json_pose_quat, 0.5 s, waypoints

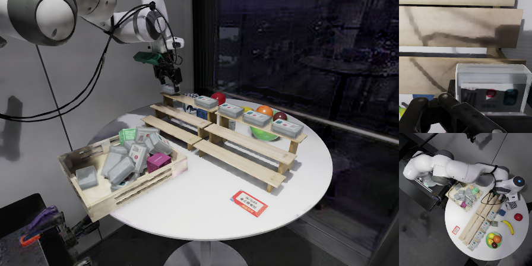R 750 278 148, 14 0 -99, -7 100 0, 77. Camera 200 -490 453, 60 64 -49, 73 -69 -1
{"arm": {"position": [0.750, 0.278, 0.148], "rotation": [0.068, -0.035, 0.997, 0.000], "gripper": 0.077}}

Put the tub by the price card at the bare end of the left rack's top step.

{"arm": {"position": [0.748, 0.278, 0.148], "rotation": [0.068, -0.035, 0.997, 0.004], "gripper": 0.084}}
